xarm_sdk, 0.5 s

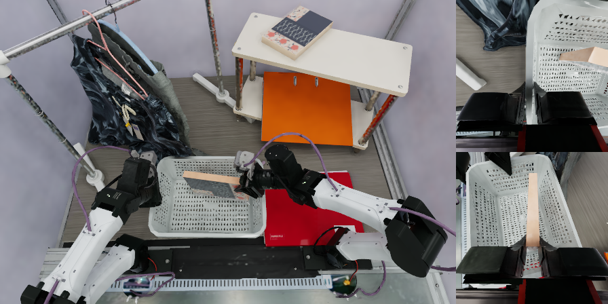R 196 -11 128, 23 85 -48, 97 -25 1, 22. L 181 249 94, 55 -10 -83, -1 -99 11, 16. Camera -175 4 961, 51 2 -86, -2 -100 -3
right.set_servo_cartesian([196.5, -10.8, 128.1, 178.5, -61.6, 76.7])
right.set_gripper_position(216)
left.set_servo_cartesian([181.3, 248.8, 93.8, 172.5, -33.3, 3.5])
left.set_gripper_position(154)

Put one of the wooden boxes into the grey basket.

right.set_servo_cartesian([188.9, -8.9, 120.1, 180.7, -63.0, 76.3])
right.set_gripper_position(0)
left.set_servo_cartesian([181.1, 248.9, 93.6, 172.5, -33.3, 3.5])
left.set_gripper_position(0)
